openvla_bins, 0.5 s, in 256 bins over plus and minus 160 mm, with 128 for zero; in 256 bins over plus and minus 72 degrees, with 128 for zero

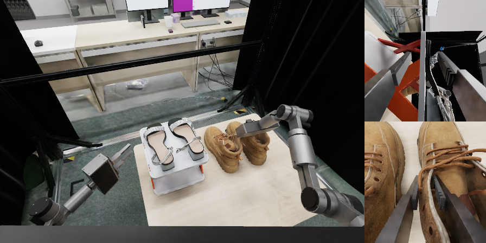R 309 73 880, -12 34 93, 97 -17 19, 19. L -223 118 724, 54 -60 59, 1 -70 -72, 40. Base. Camera 779, 1 -69 -72

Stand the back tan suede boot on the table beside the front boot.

131 121 116 129 128 128 144 128 128 128 128 128 128 112 128 128 128
